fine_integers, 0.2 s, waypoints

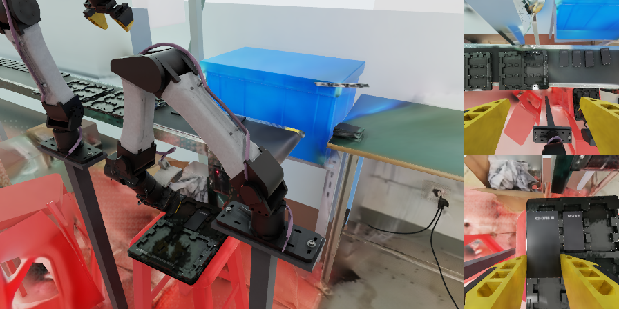R 88 49 -138, 53 6 -85, 8 -100 -2, 43. L 271 359 310, 46 2 -89, 3 -100 0, 94. Camera -407 -476 439, 74 45 -50, 52 -86 0
8850,4946,-13782,-29799,-1141,-8531,4341,27143,35934,30981,-30442,-505,-7350,9440

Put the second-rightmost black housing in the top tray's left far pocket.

9596,4039,-14714,-29862,-1141,-9276,2972,27146,35933,30993,-30442,-506,-7360,9440
